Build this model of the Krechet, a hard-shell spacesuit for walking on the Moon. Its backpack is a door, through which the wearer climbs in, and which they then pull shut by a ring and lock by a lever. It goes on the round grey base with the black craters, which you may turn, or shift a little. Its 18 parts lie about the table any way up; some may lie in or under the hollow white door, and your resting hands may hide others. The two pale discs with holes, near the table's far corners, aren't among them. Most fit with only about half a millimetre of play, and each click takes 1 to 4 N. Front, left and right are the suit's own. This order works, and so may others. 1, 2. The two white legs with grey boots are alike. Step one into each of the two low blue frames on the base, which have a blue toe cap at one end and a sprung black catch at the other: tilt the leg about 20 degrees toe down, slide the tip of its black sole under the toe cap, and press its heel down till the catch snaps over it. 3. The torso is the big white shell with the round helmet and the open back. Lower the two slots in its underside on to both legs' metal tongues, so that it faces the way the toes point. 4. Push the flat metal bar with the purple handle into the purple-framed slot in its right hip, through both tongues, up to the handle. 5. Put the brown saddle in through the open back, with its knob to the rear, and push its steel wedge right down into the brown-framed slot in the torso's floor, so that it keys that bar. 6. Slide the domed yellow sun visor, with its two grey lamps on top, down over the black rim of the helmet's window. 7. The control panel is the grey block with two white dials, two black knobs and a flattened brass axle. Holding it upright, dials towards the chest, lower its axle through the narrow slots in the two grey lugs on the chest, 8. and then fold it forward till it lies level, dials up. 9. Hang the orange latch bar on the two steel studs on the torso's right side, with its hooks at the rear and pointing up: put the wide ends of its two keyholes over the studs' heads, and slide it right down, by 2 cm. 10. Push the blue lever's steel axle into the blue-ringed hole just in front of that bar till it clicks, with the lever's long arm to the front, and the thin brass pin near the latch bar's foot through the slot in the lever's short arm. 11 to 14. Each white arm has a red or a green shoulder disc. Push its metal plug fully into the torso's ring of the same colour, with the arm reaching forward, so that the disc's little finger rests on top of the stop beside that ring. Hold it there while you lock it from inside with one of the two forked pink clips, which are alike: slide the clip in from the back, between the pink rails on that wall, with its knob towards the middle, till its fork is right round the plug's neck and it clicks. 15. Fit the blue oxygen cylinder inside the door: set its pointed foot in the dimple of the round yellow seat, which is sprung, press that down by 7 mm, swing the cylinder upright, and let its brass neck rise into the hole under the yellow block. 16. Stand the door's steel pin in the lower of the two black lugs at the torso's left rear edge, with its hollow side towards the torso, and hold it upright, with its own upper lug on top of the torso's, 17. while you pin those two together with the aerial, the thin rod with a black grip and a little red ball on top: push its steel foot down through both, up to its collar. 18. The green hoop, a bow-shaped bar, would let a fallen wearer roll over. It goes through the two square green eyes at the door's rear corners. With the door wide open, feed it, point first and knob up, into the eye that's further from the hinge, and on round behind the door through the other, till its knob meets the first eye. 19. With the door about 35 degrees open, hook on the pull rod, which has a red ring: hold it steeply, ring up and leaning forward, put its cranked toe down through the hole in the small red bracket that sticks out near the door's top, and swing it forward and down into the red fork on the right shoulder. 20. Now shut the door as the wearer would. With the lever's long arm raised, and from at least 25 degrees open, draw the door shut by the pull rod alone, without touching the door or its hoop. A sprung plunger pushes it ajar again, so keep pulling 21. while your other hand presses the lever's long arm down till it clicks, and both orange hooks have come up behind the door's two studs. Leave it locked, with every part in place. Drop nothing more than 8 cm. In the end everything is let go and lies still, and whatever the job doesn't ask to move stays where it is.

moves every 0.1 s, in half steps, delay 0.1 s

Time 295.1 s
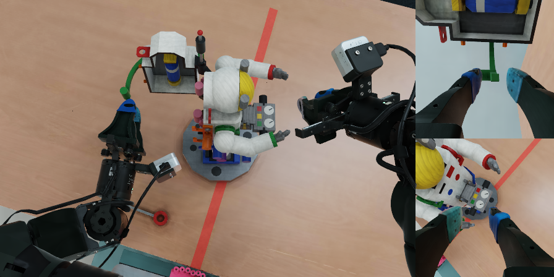C572 R536653316454572553588526541025e569637240 L468677326516495599503600505024e416654257

hold
L500500500500500500476
L500500500500498500476
L500500500500500500488
L502500499500500500495
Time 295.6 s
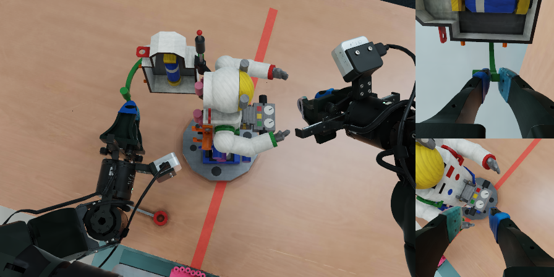C572 R536653316454572553588526541025e569637240 L468677326516495599503600505007e416653258

L500500500500500500495
L500500500500500500495
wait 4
L500498506498508501495
L499496511496516501495
L500496508497514503495
L500494506497514503495
